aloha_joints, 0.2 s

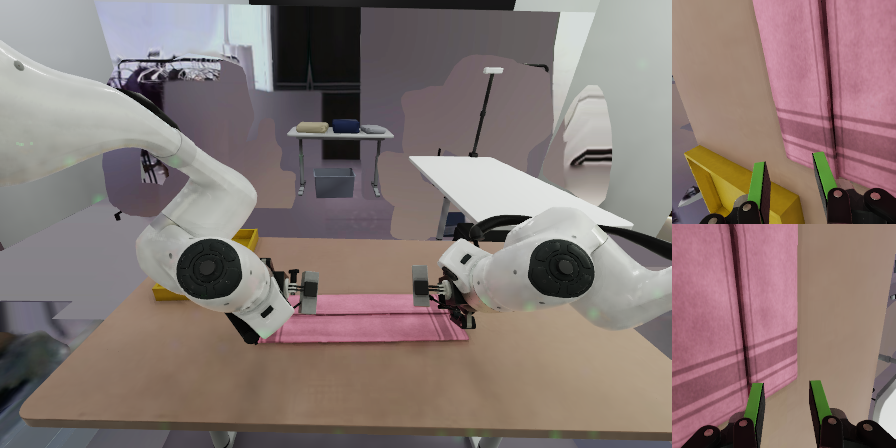R joints 9 -9 14 -151 -105 166 35, 455 -206 61, 69 1 -72, 72 1 69, 40. L joints -25 -8 1 -151 105 162 -32, 457 197 62, 69 0 -72, -72 0 -69, 40. Camera -45 64 498, 89 -2 -45, -2 -100 2
[-0.442, -0.135, 0.021, -2.629, 1.837, 2.829, -0.554, 0.45, 0.160, -0.151, 0.247, -2.637, -1.829, 2.898, 0.619, 0.45]

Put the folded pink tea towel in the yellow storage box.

[-0.447, -0.172, 0.019, -2.652, 1.780, 2.828, -0.501, 0.46, 0.161, -0.190, 0.249, -2.663, -1.771, 2.909, 0.566, 0.46]
